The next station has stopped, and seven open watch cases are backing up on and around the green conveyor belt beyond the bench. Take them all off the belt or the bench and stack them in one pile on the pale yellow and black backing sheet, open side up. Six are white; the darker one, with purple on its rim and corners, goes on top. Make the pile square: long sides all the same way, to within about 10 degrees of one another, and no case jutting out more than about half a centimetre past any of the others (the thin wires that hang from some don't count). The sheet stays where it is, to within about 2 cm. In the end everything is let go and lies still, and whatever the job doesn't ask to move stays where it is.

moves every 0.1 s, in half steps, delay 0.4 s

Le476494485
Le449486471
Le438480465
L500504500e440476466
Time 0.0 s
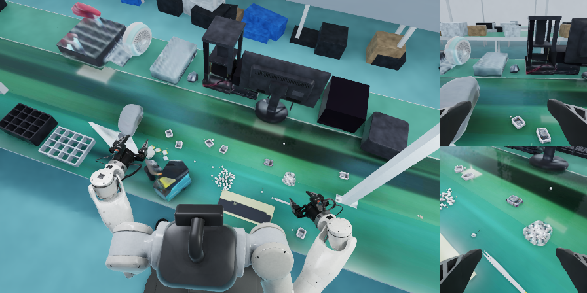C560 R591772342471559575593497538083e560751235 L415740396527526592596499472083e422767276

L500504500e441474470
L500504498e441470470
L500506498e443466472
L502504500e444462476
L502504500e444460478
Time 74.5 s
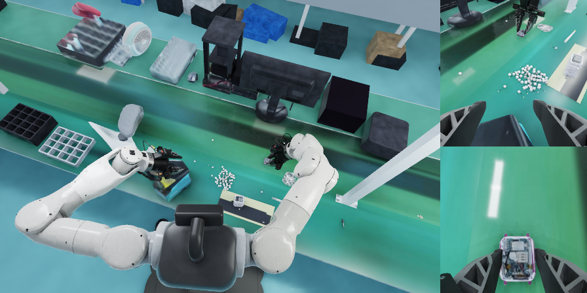C560 R568800397454588512526500597035e581688333 L463756374572565526533500406051e369698296

R435462400498492502490
R429466389498490500490
R427466389500490500490e527448433
R427470387500490502490e529460433
R426470392501490504490
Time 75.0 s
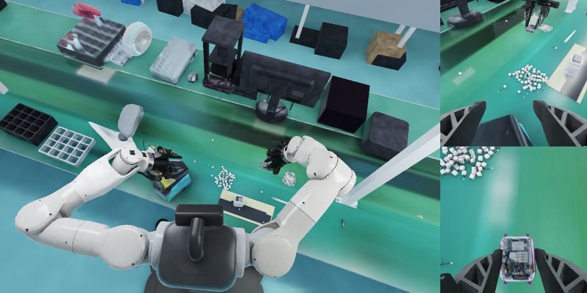C560 R558788381454588510521500598035e585672324 L463756374572565526533500406051e369698296

R438478406498490500490
R448484421500492500490
R469492452e511494476
R486498472e512504484
R495498493
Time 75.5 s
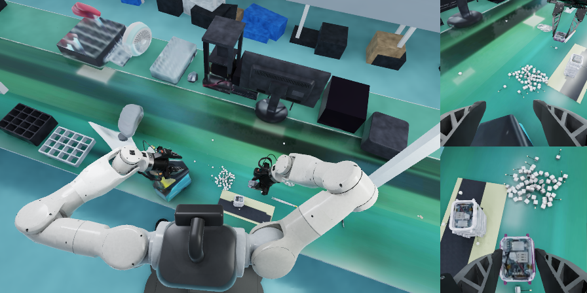C560 R540782355453588506512500599035e589661311 L463756374572565526533500406051e369698296

hold
hold
hold
R489504494
R478506487
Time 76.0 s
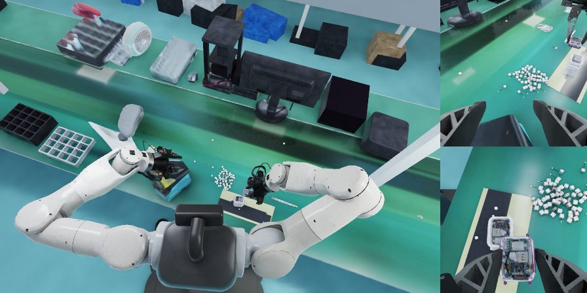C560 R536781348453588505510499599035e590659308 L463756374572565526533500406051e369698296

R463510481
R459516480
R465520481
R475520483
R488518490
R495514495
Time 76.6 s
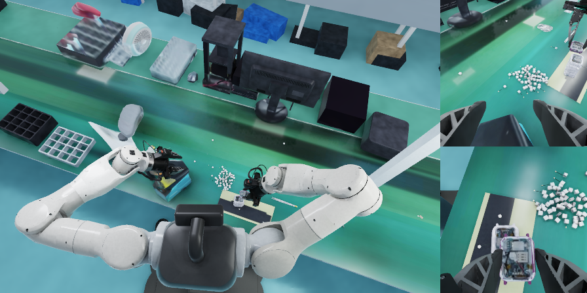C560 R531782346454588506511499599035e590660309 L463756374572565526533500406051e369698296

R498508500
R498504502
hold
hold
hold
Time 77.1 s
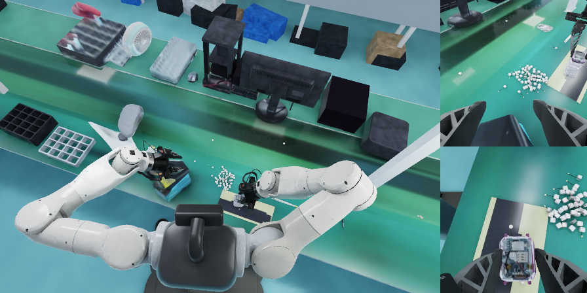C560 R527786344453588505511500599035e589663313 L463756374572565526533500406051e369698296

hold
R500500502500498500518
R500500500500500500518
R500490500500500500515
R500480498
R508468497
R514462496
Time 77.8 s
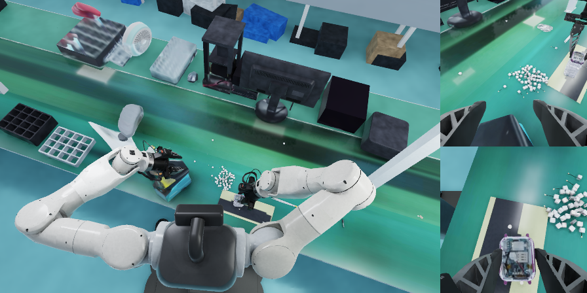C560 R527787344453588506510499599050e589662313 L463756374572565526533500406051e369698296

R540466496500500500532
R564472493500502500532
R596476492500504500519e524484426
R612478492e519486424
R604480495
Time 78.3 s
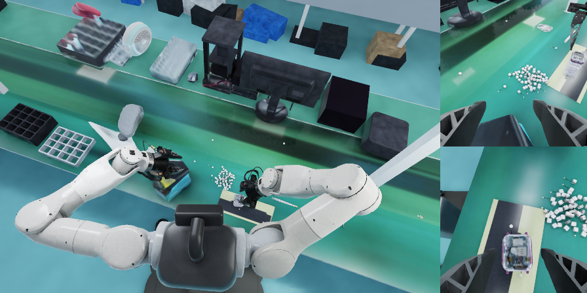C560 R531779343453588504509500600064e590658306 L463756374572565526533500406051e369698296

R588482495
R554486496
R530490498
R510494499
R504500499
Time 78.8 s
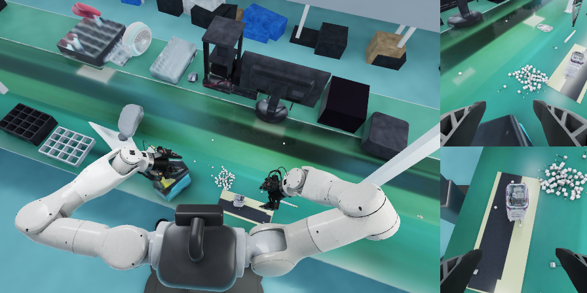C560 R552774340453588505510500600082e593654293 L463756374572565526533500406051e369698296

R500500500
hold
hold
hold
hold
